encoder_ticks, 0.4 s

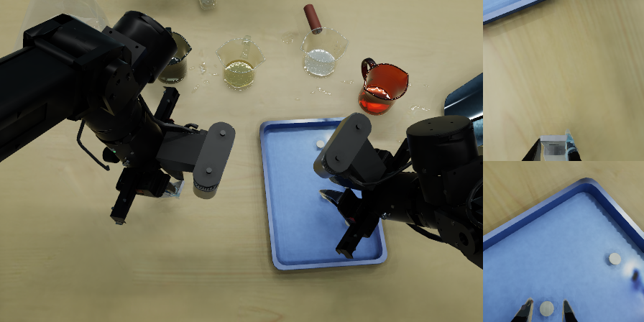R joints 22 73 28 -6 -22 -27, 257 -132 37, 38 57 -73, 82 -57 -1, 20. L joints -32 102 75 -58 22 75, 252 68 60, -14 -35 -93, -95 31 2, 17. Camera 2 12 711, 40 -4 -92, 0 -100 4
2295,2883,2371,1980,1797,1744,20,1687,3206,2898,1388,2297,2902,17

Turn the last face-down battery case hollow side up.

2295,2883,2371,1980,1797,1744,20,1726,3151,2783,1585,2429,2737,3
